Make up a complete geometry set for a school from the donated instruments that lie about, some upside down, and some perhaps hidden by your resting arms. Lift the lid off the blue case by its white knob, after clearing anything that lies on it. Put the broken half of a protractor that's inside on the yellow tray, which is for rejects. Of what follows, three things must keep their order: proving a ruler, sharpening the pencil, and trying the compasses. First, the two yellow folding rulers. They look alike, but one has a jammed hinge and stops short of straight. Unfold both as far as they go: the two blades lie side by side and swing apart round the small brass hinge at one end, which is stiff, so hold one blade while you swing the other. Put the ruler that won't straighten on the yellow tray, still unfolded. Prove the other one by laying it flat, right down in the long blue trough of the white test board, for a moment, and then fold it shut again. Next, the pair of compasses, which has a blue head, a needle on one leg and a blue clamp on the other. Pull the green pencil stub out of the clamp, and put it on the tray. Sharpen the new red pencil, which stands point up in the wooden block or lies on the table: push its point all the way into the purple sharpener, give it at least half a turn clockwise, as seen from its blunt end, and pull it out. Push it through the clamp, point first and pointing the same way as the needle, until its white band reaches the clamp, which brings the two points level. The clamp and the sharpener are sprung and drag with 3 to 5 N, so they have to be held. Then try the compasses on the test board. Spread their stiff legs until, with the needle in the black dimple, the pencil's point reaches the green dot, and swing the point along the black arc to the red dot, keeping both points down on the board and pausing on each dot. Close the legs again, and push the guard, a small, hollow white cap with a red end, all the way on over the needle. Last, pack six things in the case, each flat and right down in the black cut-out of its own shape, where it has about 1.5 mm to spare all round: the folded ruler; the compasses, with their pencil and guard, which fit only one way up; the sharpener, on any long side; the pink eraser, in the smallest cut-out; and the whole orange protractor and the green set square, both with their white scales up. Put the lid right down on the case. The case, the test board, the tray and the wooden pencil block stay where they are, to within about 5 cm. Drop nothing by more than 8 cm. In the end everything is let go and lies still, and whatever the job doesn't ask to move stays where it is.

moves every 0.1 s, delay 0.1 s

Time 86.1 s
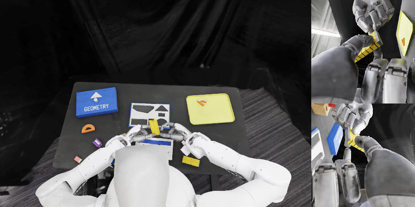C564 R507743323402519493495445417021e610692258 L498744322600504493504556583009e388725249

R496501500
R497501500
R497501499
R497501499
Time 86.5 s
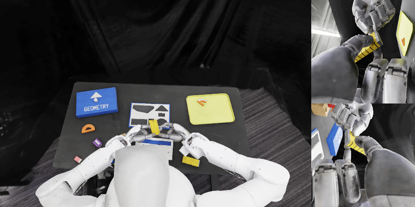C564 R505744323402519493495445416021e609693259 L498744322600504493504556583009e388725249

R497501500
R497501500
R498500500
R497500500501500499492
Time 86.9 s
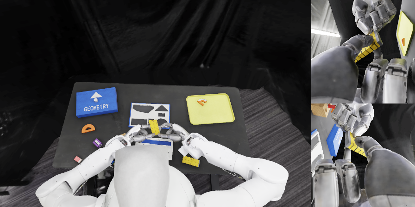C564 R504744322402519493495445417021e609693259 L498744322600504493504556583009e388725249

R497500501501500499492
R497499501
R497499501
R497499501
